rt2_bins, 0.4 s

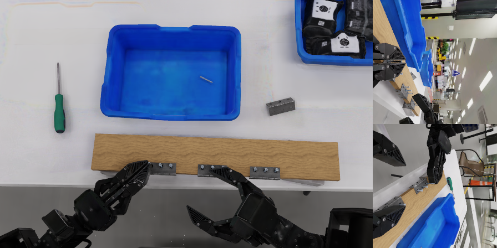R 244 21 98, 44 75 -50, 86 -51 0, 80. L 289 140 90, 69 -72 0, -72 -69 -1, 4. Camera 152 5 854, 29 6 -95, 4 -100 -5

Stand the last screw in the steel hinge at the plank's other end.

0 128 128 128 128 128 128 60 128 128 126 128 128 128 255
